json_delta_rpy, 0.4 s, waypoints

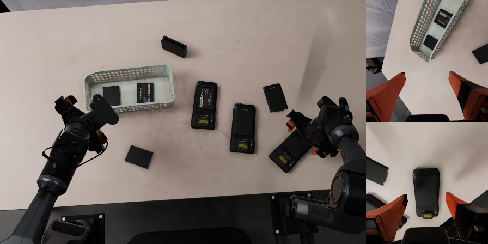R 200 -356 57, -1 1 -100, -79 -62 0, 85. L 293 246 170, 52 6 -85, -73 -49 -49, 95. Camera 2 17 1105, 26 -3 -96, -10 -99 0

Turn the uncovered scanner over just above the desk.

{"right": {"position": {"x": 0.0, "y": 0.0, "z": -0.1}}, "left": {"position": {"x": 32.6, "y": -79.0, "z": -4.8}, "rotation": {"roll": 22.5, "pitch": 6.7, "yaw": -34.1}, "grip": 0.96}}
